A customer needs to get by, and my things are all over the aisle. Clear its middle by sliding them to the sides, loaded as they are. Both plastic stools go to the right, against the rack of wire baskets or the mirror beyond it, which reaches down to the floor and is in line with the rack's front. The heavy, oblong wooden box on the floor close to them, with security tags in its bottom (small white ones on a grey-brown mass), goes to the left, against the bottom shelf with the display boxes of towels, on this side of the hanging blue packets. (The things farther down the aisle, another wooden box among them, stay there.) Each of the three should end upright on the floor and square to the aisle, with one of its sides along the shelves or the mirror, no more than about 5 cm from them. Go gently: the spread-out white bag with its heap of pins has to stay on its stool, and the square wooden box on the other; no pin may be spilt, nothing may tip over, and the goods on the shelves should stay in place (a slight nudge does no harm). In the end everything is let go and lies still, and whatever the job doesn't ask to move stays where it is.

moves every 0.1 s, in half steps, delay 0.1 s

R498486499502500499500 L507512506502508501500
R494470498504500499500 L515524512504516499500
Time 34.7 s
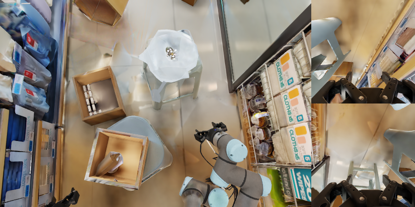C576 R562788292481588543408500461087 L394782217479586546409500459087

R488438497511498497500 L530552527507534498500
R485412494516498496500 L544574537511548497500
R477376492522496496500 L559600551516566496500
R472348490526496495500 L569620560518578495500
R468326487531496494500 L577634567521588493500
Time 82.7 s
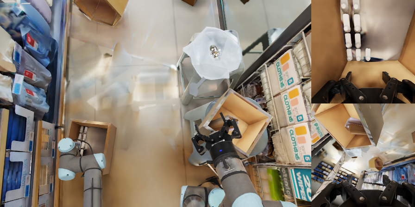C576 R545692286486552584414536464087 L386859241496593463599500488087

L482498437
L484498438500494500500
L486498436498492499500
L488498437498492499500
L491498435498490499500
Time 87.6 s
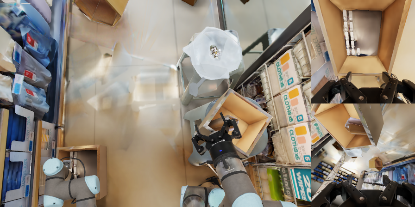C576 R545692286486552584414536464087 L394824217502593462600500505087

hold
hold
hold
hold
hold
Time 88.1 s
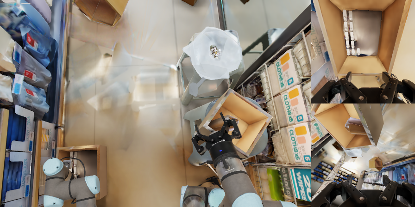C576 R545692286486552584414536464087 L394824217502593462600500505087

hold
hold
hold
hold
hold
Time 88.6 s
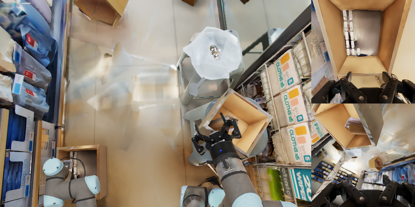C576 R545692286486552584414536464087 L394824217502593462600500505087

done
